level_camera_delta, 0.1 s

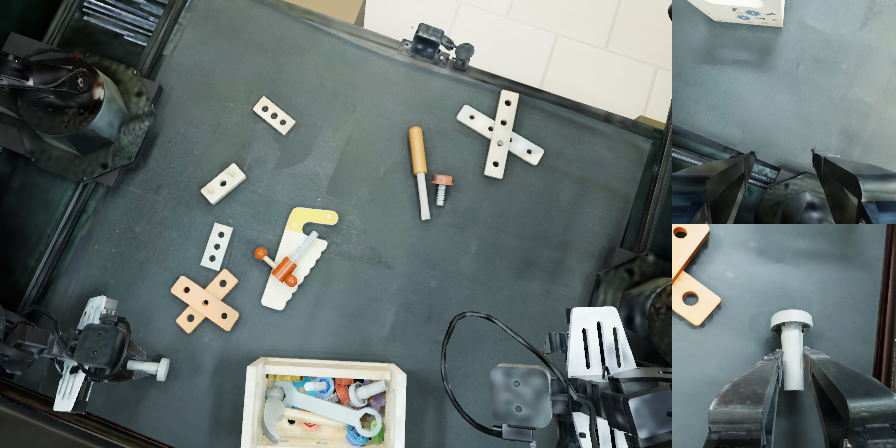R -287 747 -73, 63 73 -26, -10 -26 -96, 13. L 240 570 -67, -9 100 0, -3 -1 100, 47. Camera 779, 0 98 18, 100 0 0

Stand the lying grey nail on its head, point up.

R508487490490488516487 L500500500500500500501
